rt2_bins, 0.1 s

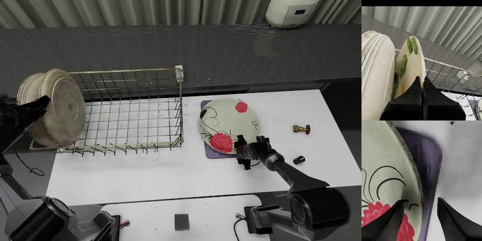R 260 -271 35, 27 1 -96, -96 -10 -27, 45. L 382 437 348, 92 -25 -30, -12 -91 40, 3. Camera 4 5 865, 47 -3 -88, -6 -100 0

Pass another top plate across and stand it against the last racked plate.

0 127 128 126 128 128 128 139 128 128 123 127 128 127 255
